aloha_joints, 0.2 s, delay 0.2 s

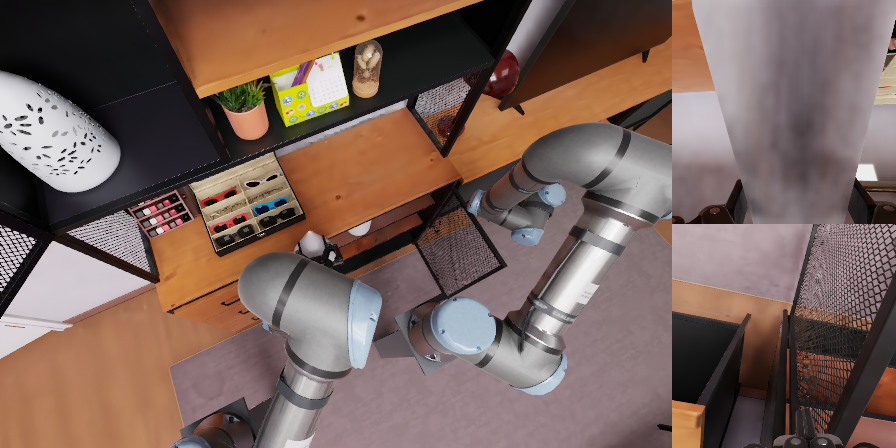R joints -144 -144 -117 -2 106 115, 272 -772 -487, 30 6 -95, -21 98 0, 0. L joints -140 -146 -130 72 128 165, 373 -105 -253, 94 -17 -31, 18 98 0, 70. Camera 53 -28 644, 35 -17 -92, -44 -90 0
[-2.450, -2.540, -2.261, 1.257, 2.233, 2.879, 0.80, -2.510, -2.505, -2.037, -0.033, 1.853, 2.007, 0.00]

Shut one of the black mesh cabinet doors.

[-2.505, -2.631, -2.177, 1.236, 2.312, 2.839, 0.34, -2.506, -2.574, -2.032, 0.034, 1.870, 2.015, 0.01]
